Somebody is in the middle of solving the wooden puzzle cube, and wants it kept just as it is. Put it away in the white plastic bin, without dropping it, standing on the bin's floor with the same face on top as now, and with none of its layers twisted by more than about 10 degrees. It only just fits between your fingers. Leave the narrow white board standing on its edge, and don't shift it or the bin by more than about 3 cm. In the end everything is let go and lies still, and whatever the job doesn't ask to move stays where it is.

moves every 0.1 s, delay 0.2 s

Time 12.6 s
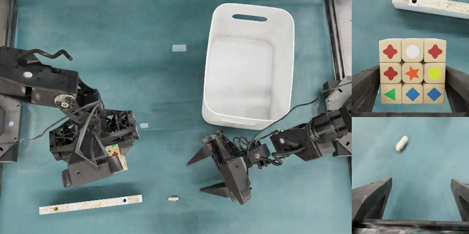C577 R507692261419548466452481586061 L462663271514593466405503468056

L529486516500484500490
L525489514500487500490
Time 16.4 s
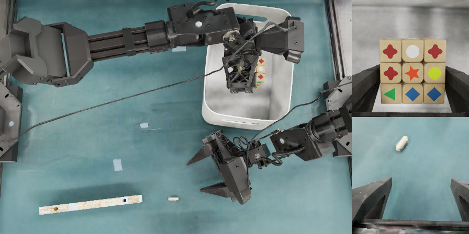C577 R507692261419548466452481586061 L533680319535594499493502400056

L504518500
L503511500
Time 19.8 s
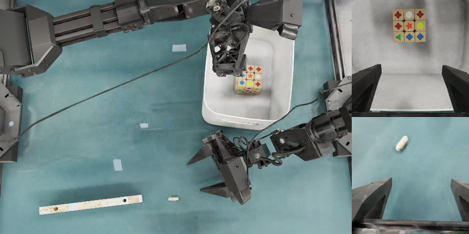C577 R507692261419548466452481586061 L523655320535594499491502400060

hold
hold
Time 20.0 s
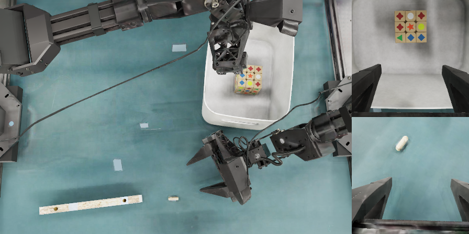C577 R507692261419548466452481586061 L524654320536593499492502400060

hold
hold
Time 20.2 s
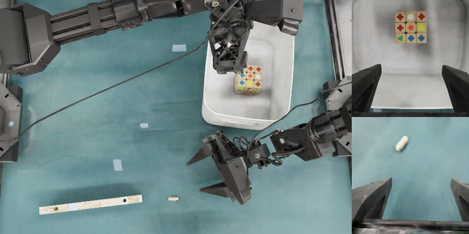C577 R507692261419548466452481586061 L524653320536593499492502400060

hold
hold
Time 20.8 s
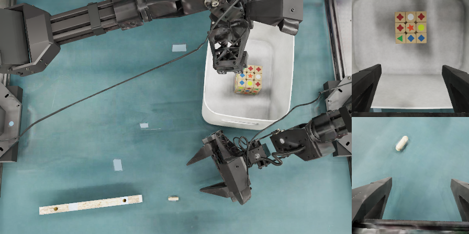C577 R507692261419548466452481586061 L524653320536593499492502400060

hold
hold
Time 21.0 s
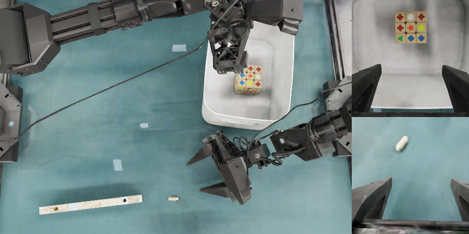C577 R507692261419548466452481586061 L524653320536593499492502400060

hold
hold
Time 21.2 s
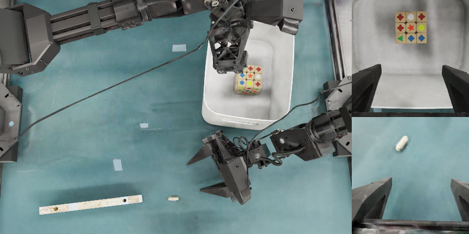C577 R507692261419548466452481586061 L524653320536593499492502400060

done
